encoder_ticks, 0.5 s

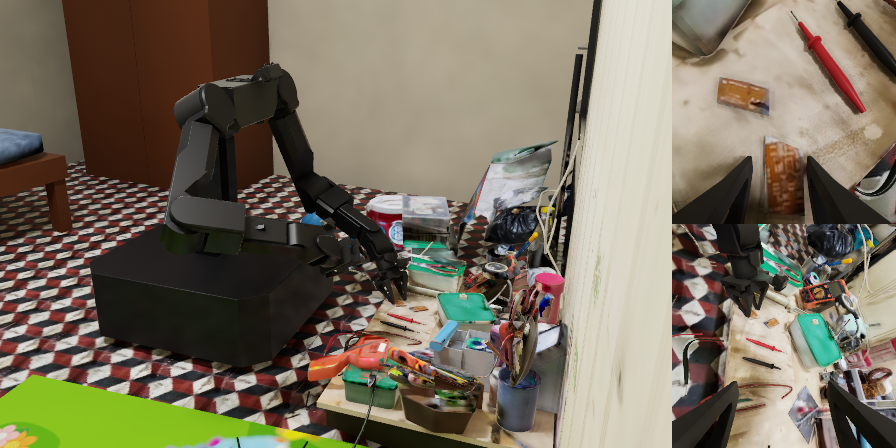R joints -29 51 54 -94 -2 29 -8, 524 -166 221, 40 77 -49, 82 -7 56, 69. L joints 19 -9 -30 58 11 -18 -30, 581 68 17, 50 -40 -77, -64 -77 -1, 41. Torso joints 315. Base. Camera 1009 -1581 878, -34 88 -34, 93 36 0
1719,2630,2660,978,2024,2382,1961,69,2259,1945,1706,2702,2168,1847,1711,41,315,0,0,2048

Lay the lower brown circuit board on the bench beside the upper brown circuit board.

1719,2630,2660,978,2024,2382,1961,70,2211,1899,1751,2946,2236,1852,1502,42,315,0,0,2048
